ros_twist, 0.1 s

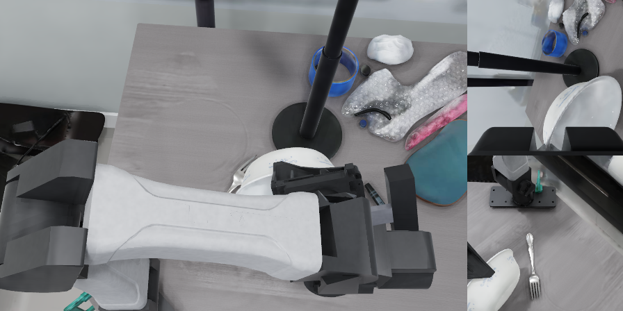R 245 -32 175, 58 61 -53, -16 -56 -81, 3. Camera 35 -182 791, 27 30 -92, 75 -66 0

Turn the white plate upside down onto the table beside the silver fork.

twist: {linear: {x: 0.041, y: -0.091, z: -0.042}, angular: {x: 0.61, y: -0.03, z: -0.31}}
gripper: {position: 0.000}
